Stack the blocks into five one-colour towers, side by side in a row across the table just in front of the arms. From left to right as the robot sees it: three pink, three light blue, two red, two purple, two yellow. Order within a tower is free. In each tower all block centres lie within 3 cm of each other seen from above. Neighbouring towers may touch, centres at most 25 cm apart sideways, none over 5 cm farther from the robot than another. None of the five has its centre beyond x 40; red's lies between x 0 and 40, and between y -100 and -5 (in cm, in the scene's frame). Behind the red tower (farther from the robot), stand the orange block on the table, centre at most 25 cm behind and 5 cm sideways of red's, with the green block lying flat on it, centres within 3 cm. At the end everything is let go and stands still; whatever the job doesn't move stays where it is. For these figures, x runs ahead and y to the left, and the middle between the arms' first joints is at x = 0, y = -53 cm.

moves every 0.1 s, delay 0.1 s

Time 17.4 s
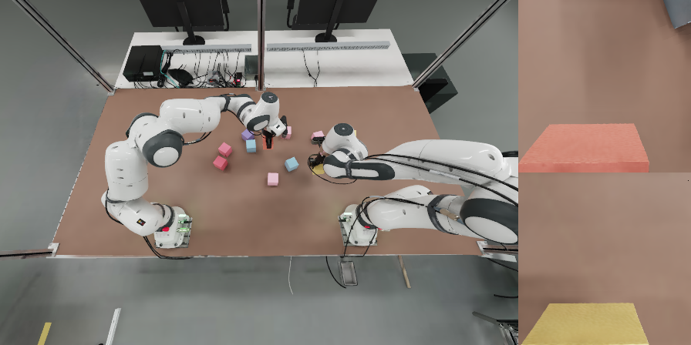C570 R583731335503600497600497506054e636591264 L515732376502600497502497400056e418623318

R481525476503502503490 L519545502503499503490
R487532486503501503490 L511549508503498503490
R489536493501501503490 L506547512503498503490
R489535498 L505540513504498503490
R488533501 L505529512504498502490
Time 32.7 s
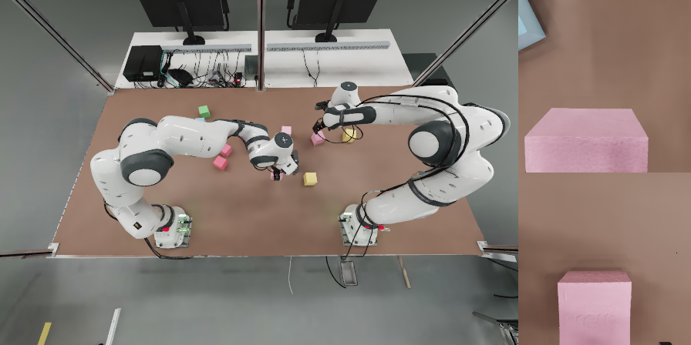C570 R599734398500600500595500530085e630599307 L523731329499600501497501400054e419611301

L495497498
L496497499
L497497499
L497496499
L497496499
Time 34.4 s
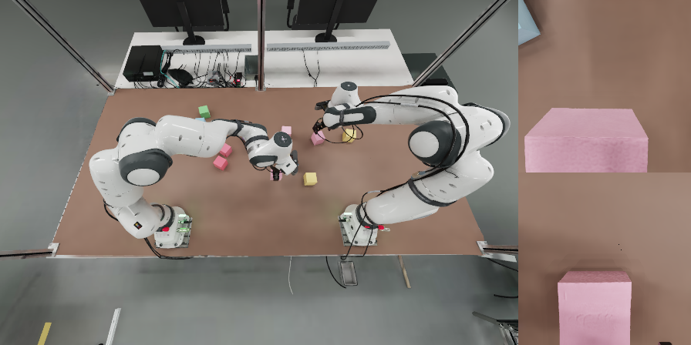C570 R599734398500600500595500530085e630599307 L522730328499600499496499400054e418611301

hold
hold
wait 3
R498510504 L493498500
R497521508500501500500 L484497499
R496534508 L471494499
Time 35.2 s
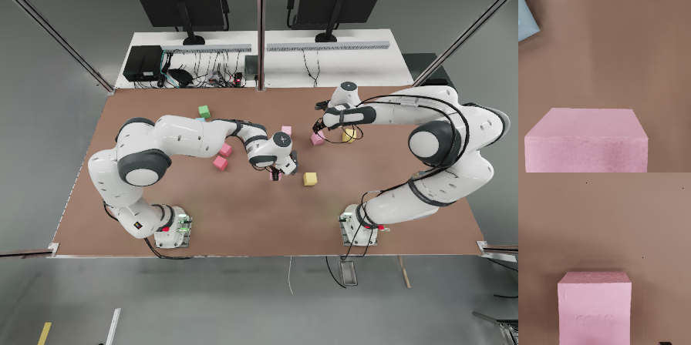C570 R599734398500600501595500530085e630600308 L521730328499600499496499400054e417610300

R496546508 L460492498501499499490
R496552507 L454490498
R497553506 L450490497502498499490
R498544506 L449491497
R499535507 L450493496502498499490
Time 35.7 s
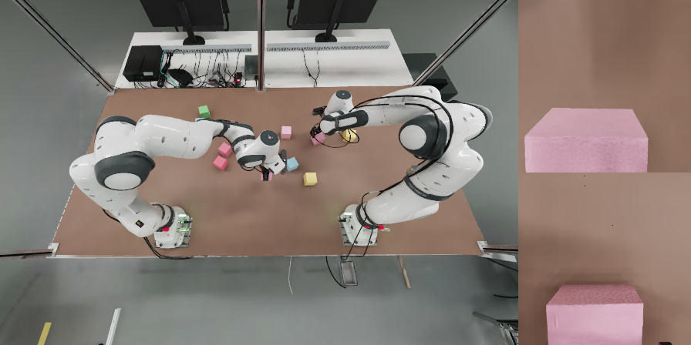C570 R598747399500600501596500529085e629604315 L506728327498600498497498400054e409603295

R500522509499501499460 L451495496502498498490
R500512510499501499460 L452497497502498498490
R500507511500500499460 L452499498502499498490
R500505510500500499460 L452500498502499498490
R500506508500500499460 L453501498503499498490
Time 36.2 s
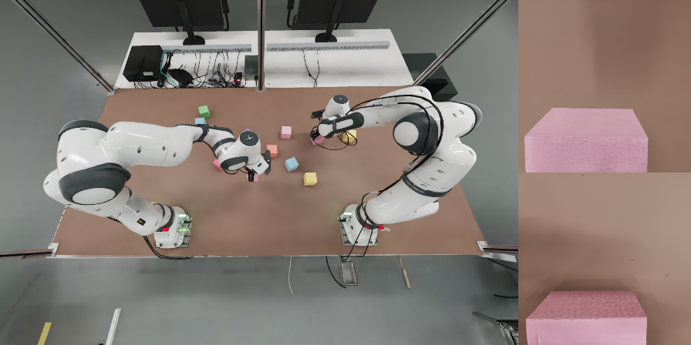C570 R598753399499600500596500529054e628607319 L487728325497600497500497400054e398596285

R500506508499500499460 L454502499503499498490
R500499508499500499460 L455505499503499498490
R500492508 L456507500503499498490
R500477507 L466513502503499498490
R501464505 L475518503503499498490
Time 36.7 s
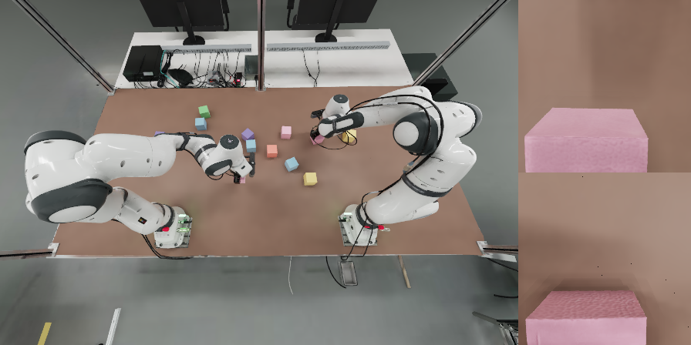C570 R597752400499600501596500529054e628606318 L469732323497600497502497400054e391593275

R501454503 L485520503503500498490
R501447501 L494524503502500498490
R499448499 L501525504
R498453497 L506526505
R496462497 L509525505
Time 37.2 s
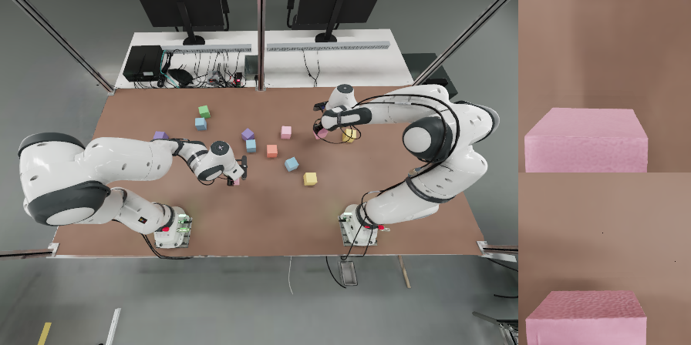C570 R599737401502600502596498529054e630601311 L461739323498600499503499400054e391593275

R496477497497500502490 L510526505
R495488498497500502490 L511525505
R495496498497500503490 L511523505
R495500498497500503490 L511521505
R495500498497500503490 L511517505
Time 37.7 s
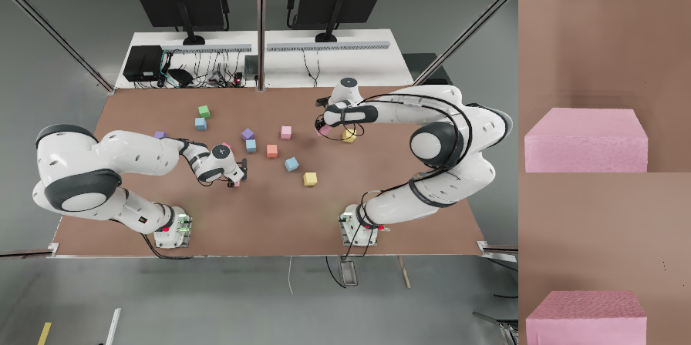C570 R599729401502600503596497529054e630599306 L461746323498600499502499400054e394594282

R495500498497500502490 L511515505
R495500498497500502490 L512513505
R495500498497499502490 L512513505
R495500498497500502490 L513514505
R495500498497500502490 L513511504
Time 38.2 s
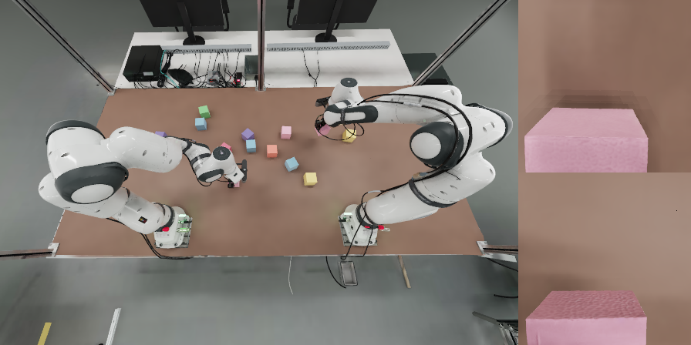C570 R599729401502600503596497528054e630599306 L460750323498600499503499400054e396596286

R496500498497500502490 L513509504
R496500498497500502490 L514507503
R496500498497500502490 L514505504
R496500498497500502490 L514504504
R496500498497500502490 L514504504
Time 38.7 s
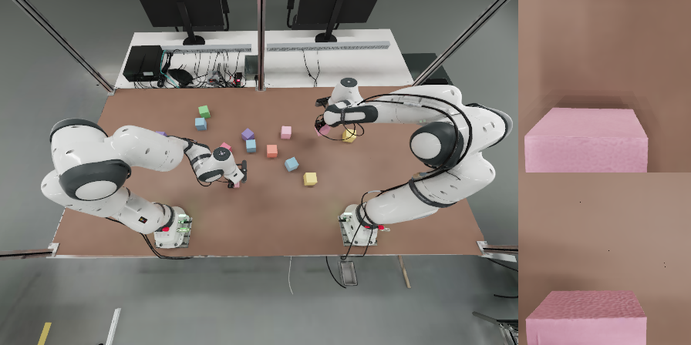C570 R599729401502600503596497528054e630599306 L460752323498600499503499400054e396596288

R496500499497499502490 L514504504
R496499501498499502490 L514504504
R497499502 L514504504
R498499503 L513505503
R498500503 L510505501
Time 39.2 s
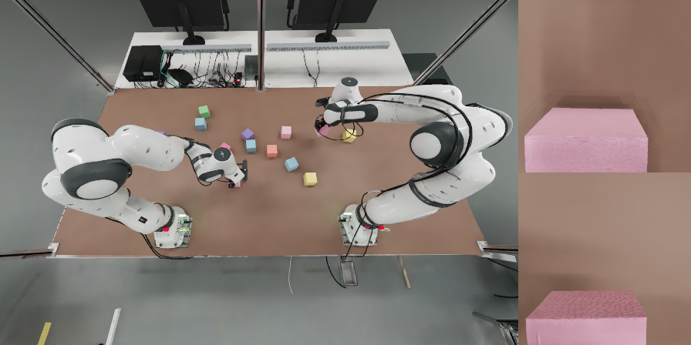C570 R598729400501600501596499528054e630599306 L462752324498600500503500400054e397597288

R498500503 L506504500
R498500503 L503502500
R498500503
R498500503
R499500503
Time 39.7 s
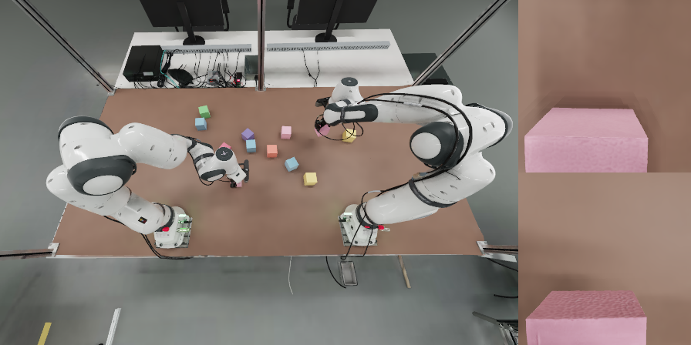C570 R598729400500600500596499528054e630599306 L463753324499600499503499400054e398598291

R499500502
R499501502
R500502502
R500502501
R500502501
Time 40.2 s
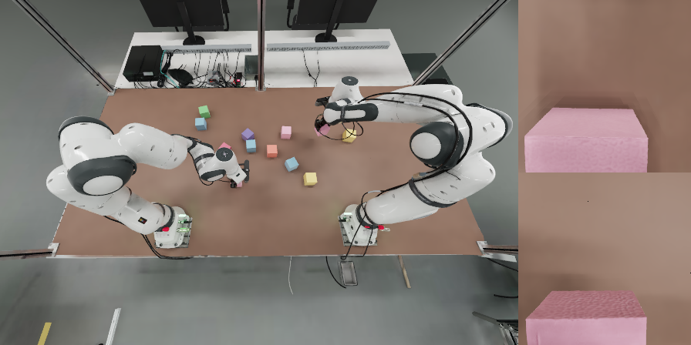C570 R598729400500600500596500529054e630599306 L464753324499600499503499400054e398598291

R500502501 L499499500500500500533
R500502501 L499499500500500500533
R500502501 L499499500500500500533
R500502501 L499499500500500500526
R500502501 L499499500500500500514
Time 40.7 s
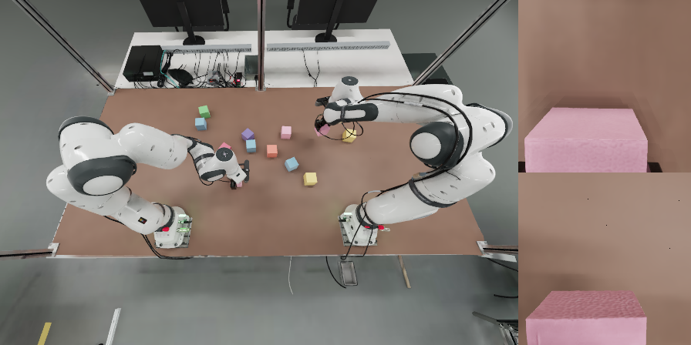C570 R598729400500600500596500529054e630599306 L464753324499600499503500400078e398598291

R500502502
R500502502
R500501502
hold
hold
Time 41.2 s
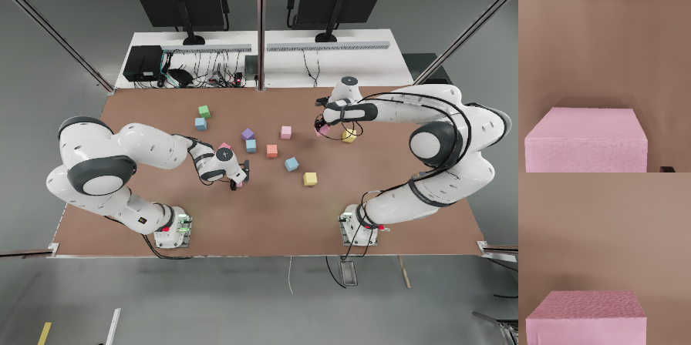C570 R597729401500600500596500529054e630599306 L464753324499600499503500400086e398597290

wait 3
R493499495 L499490500
R484497490 L499481500
R472494483500501500490 L496467502
R462492477500503500490 L491455503500499500500
R457489473500504499490 L487448505501498501500
R456486470501504499490 L475455511502495501500
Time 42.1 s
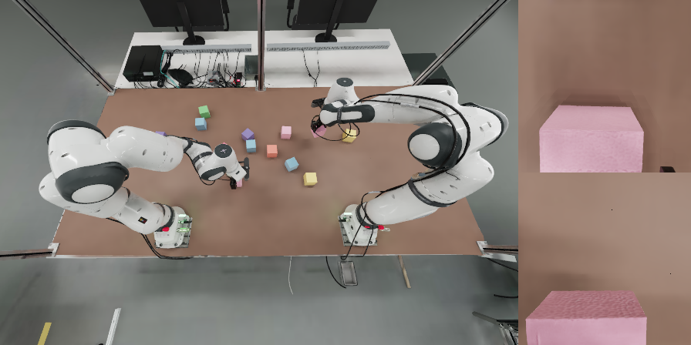C570 R590729398500600499596501529054e629599306 L464746325500600498504498400086e395595284

R458484470501504499490 L465465516501492501500
R461482470501505499490 L456476518501490501500
R463483469501505499490 L450485521500488501500
R464484469502505499490 L449489521499487500500
R463485470502505499490 L450491520499487500500
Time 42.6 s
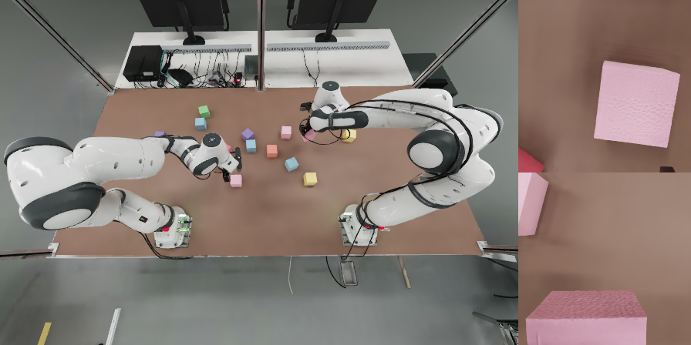C570 R573726389500600498596501526054e625598302 L453734332499600500516501401086e387592271

R463486469502505499490 L452491520499487500500
R463486469501505499490 L453490520499487500500
R464486470501504499490 L454490519499487500500
R464486472502504499490 L454490519499487500500
R463487472502505499490 L453490519499487500500
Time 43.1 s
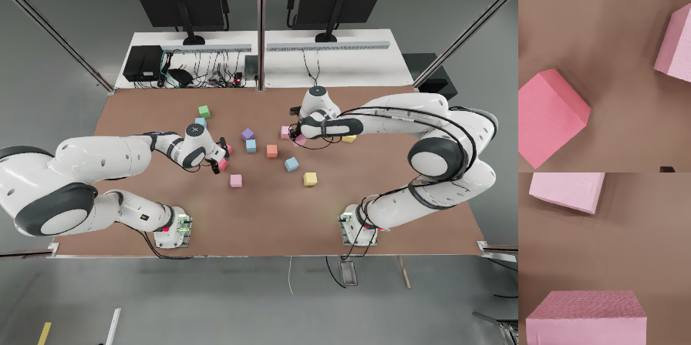C570 R557724378499600498597501523054e622597299 L437732341499600500533500406086e383592267

R463488473502505498490 L453491519499487500500
R463489473502505498490 L453491519499487500500
R462490474502504498490 L453492519499488500500
R462492476502504498490 L453493519500488500500
R462495477502504498490 L452494520500488501500
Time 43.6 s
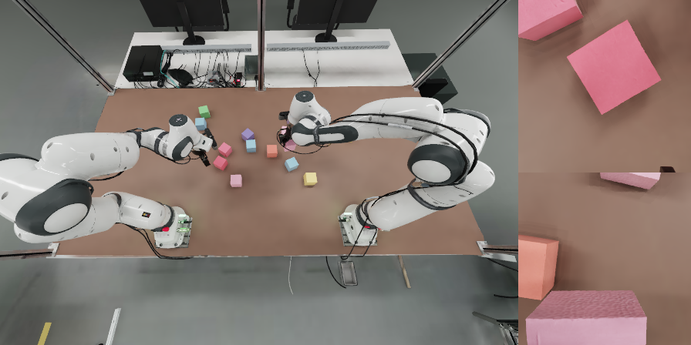C570 R542720368498600498598502520054e619598297 L421729350500600500550499413086e380591265

R461498479502504498490 L452494520500488501500
R460500480503504498490 L451495520499488502500
R459501481503504497490 L452495521499488502500
R458502480503504497490 L452495523499488502500
R458502480502504498490 L454495524499488502500
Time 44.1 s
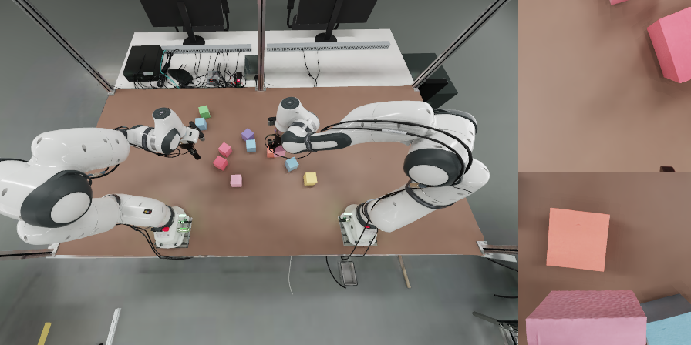C570 R527719358498600498599502516054e615599297 L405728358501600500564500423086e379591266

R458502481502504498490 L454498525499487502500
R458503482503504498490 L455500526498487501500
R458503482503504498490 L455503526497486501500
R457503481503503498490 L455506527497486501500
R456504480503503498490 L455508528496486502500
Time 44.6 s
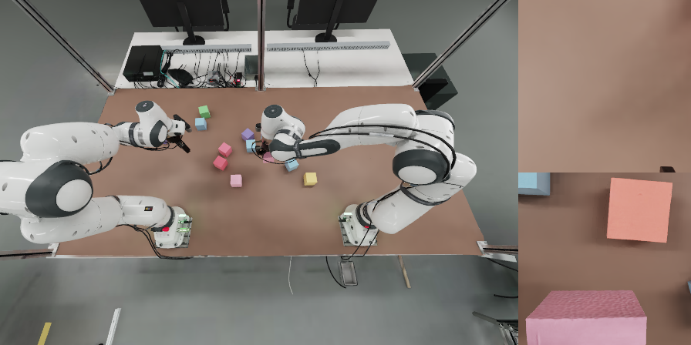C570 R511719348499600497599501513054e608603300 L388726366502600502576500435086e378591268

R456504481503504498490 L456509529496486502500
R456505481503504499490 L456510529496486502500
R455505481503504499490 L455511529497486501500
R456505482503504499490 L455512529497486501500
R455505482503504499490 L454512529497486501500
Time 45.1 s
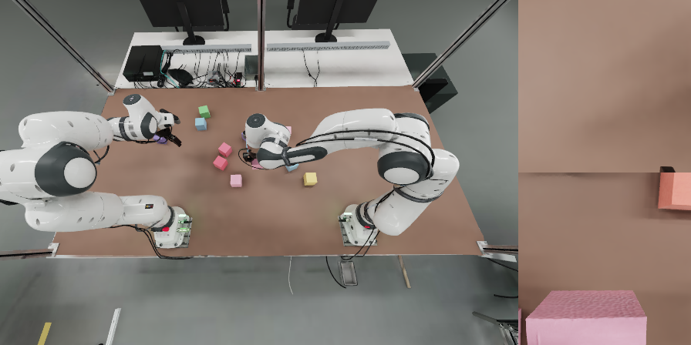C570 R496721339499600497599501511054e600608302 L373727375501600502587500450086e376592277

R454506482503504499490 L454512529497486502500
R454506482503504499490 L454513529497486502500
R454507482503504499490 L454514529497486502500
R453507482504504499490 L454514529497486501500
R453507483504505499490 L453515529497486501500
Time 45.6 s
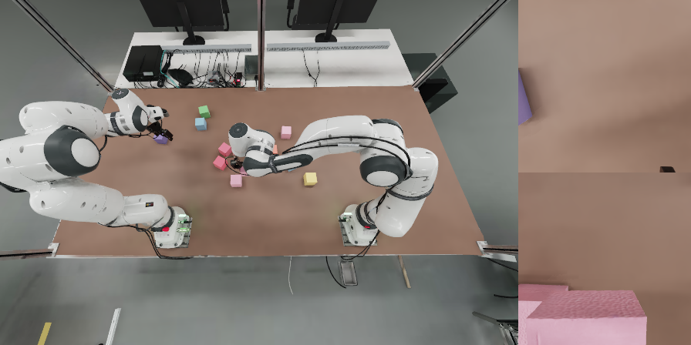C570 R480723329500600496600500508054e590616303 L357729384501600502594500466086e373594287

R459515487504504500490 L455515528496487501500
R466520492504504500490 L460515525496488501500
R474523497504504500490 L467514522496490500500
R480521501504504500490 L473513519497491500500
R484515503504503500490 L480511514497493500500
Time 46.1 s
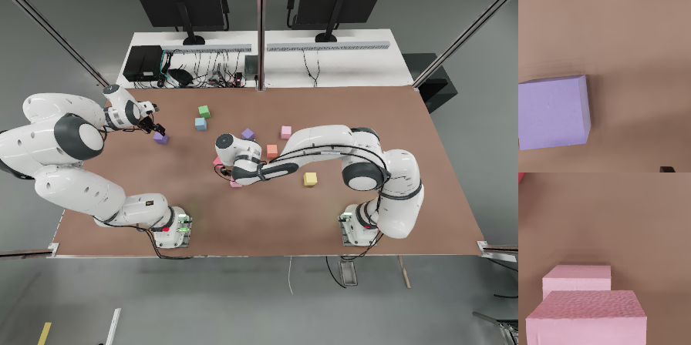C570 R468730322500600496600500506054e581625302 L342731392500600502598500480086e369597297

R488511504505503500490 L484510511497494500500
R491509505505502500490 L487509509497495499500
R493508505505502500490 L488508508497496499500
R494507505505502501490 L488508507497496499500
R495507505505502501490 L489509507498496499500
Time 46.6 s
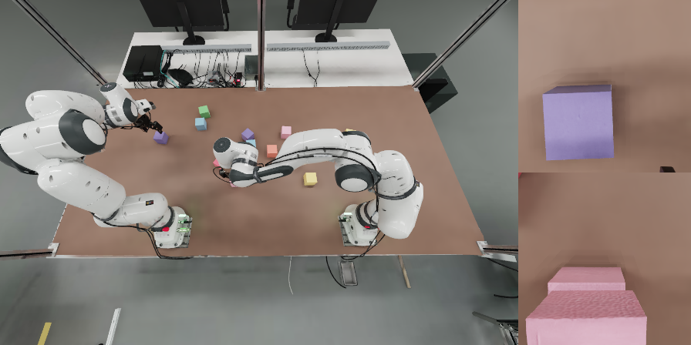C570 R466735321501600496600499505054e577630302 L337732396500600501599501486086e367599301

R494508506505502501490 L489509507498496499500
R493508505505502502490 L490510507498496499500
R493506505505502502490 L493509506498496499500
R493503505504502502490 L495509504498497499500
R493501505504502502490 L497508503498498499500
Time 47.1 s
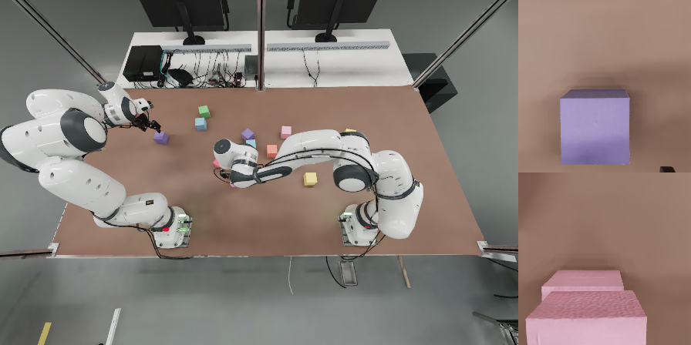C570 R467738321502600496600498505054e577631303 L334732397499600501599501489086e366599302

R493500505504502502490 L498508503498498499500
R493500505504502502490 L498508503498498499500
R493500504504502502490 L498508502498498499500
R494500504504502502490 L498508502498498499500
R494500503504502501490 L498508502498499499500
R495501503504502501490 L498508502498499499500
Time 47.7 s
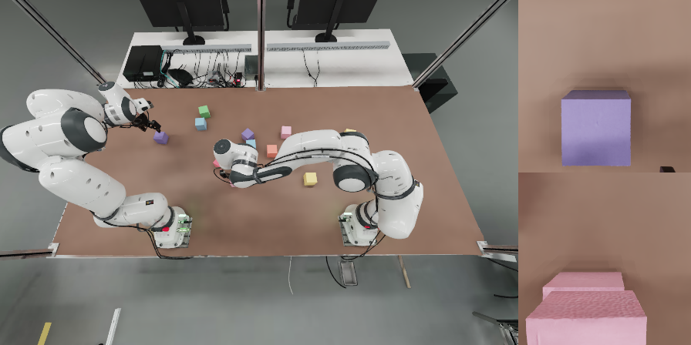C570 R466738322502600497600499505054e577631303 L334732397499600501599501489086e366600303

R495501503503501501490 L498508502498499499500
R495501503503501501490 L498508502498499499500
R495500504503501501490 L498508502498499499500
R496500503503501501490 L498507502
R496500503503501501490 L498505502
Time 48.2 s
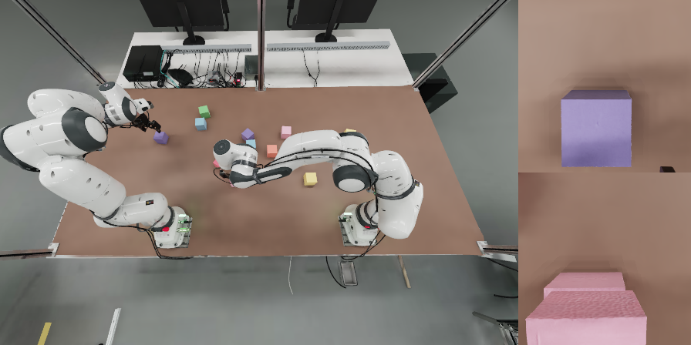C570 R466738322501600497600499504054e577631303 L334733397499600500599501489086e366600303

R496500503503501501490 L499502502
R496500503503501501490
R496500503503501501490 L502499500
R496500503503501501490 L502498499
R496500502 L502499499
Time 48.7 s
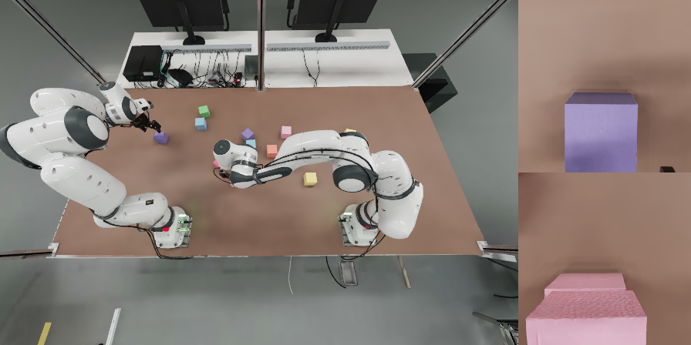C570 R466738322501600498600499504054e576631303 L333735398500600499600500490086e366601305

R497501502 L502499499
R498501501 L502499499
L502499499
L502499499
L502499499
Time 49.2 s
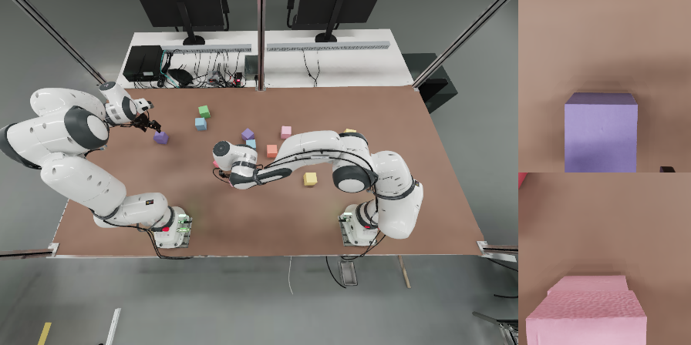C570 R465738322501600500600499503054e576631302 L333735398500600499600500490086e366601305

R500500501500500500532 L502499499
R500500501500500500532 L502499499
R500500501500500500532 L502499498
R500500500500500500525 L501499498
R501500500500500500513 L501499498
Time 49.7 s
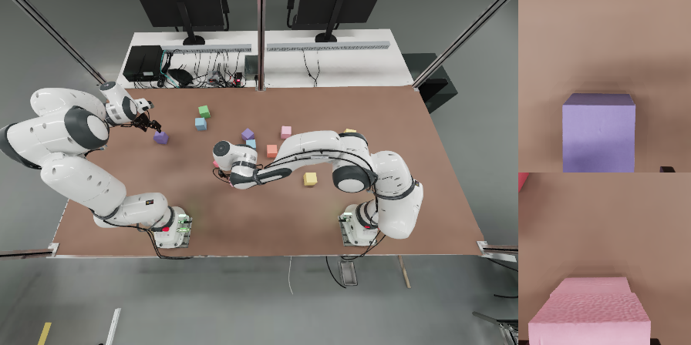C570 R465738323500600500600500503078e576631302 L334735398500600499600500490086e366601305

L500499498
L500499498
L500499498
L500499498
L500499498
L500499498
L500499498
L500499498
R501490499 L500499498
R501482499 L501499498
R502468501 L501499498
R504455501 L501499498
R510453511 L501499499
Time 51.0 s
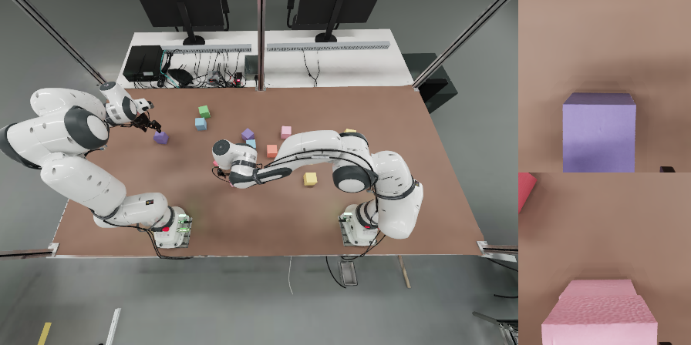C570 R463735324499600501600501503085e577631302 L333735398500600499600500490086e366601305

R515456519 L501498499
R520470529498498499500 L501498499
R523483536497497499500
R525493539496496498500
R525498539495496498500
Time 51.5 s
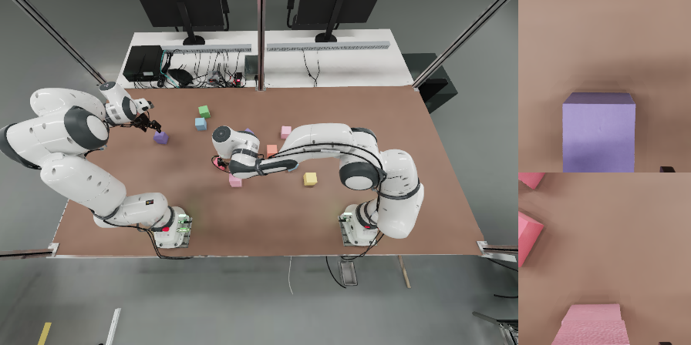C570 R466723335499600504600501503085e580626304 L334735398500600499600500490086e366601305

R524500537495496498500
R522501536495496499500
R520504535495496499500
R519506535495497500500
R517509535495497500500
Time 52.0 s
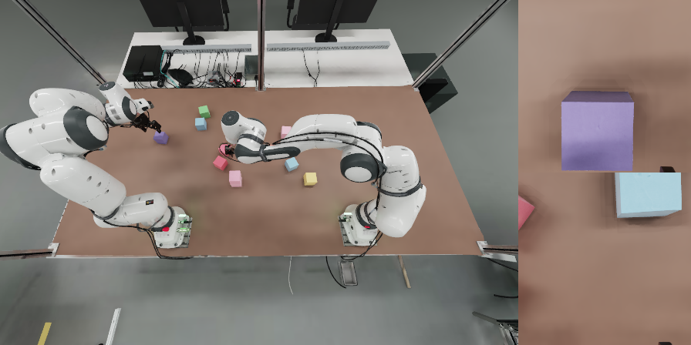C570 R475724352501600504600499505085e584626309 L334734398500600499600500490086e366601305

R515511536495497500500
R513513537495496501500
R512514537495496501500
R506511524495497502500
R504510521495497502500
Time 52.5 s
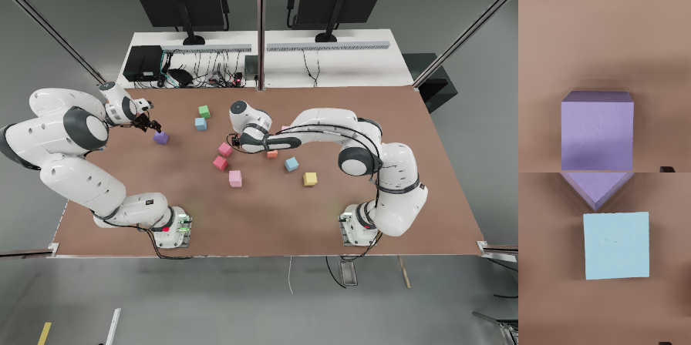C570 R482728368502600504600498507085e585629315 L334734398500600499600500490086e366601305

R503509518496497502500
R502508519496497502500
R501506514496498502500
R500506513496498502500
R500506510496498502500
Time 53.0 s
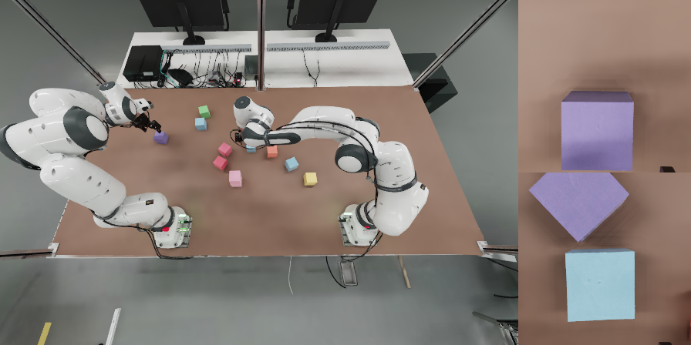C570 R485731376502600503600498508085e586632318 L334734398500600499600500490086e366601305

R500505509496498502500
R500505508496498502500
R499504506496498502500
R499504506496497502500
R499503506496497502500
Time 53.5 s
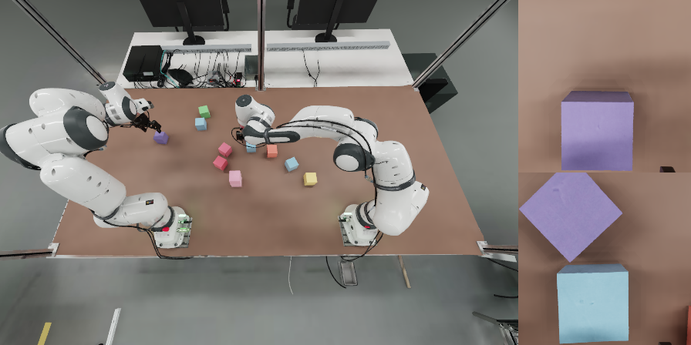C570 R486733380502600503600498508085e586634320 L334734398500600499600500490086e366601305

R500504506496498502500
R499503505496498502500
R499502503496498502500
R497501500496498502500
R497500499496498502500
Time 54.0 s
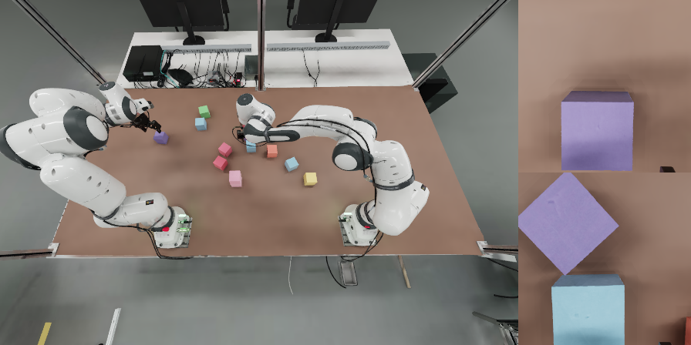C570 R487734383502600503600498509085e586636321 L334734398500600499600500490086e366601305

R497500498496498502500
R497500498496498502500
R497500498496498502500
R497500498496498502500
R497501498496498502500
R498501498496499501500
hold
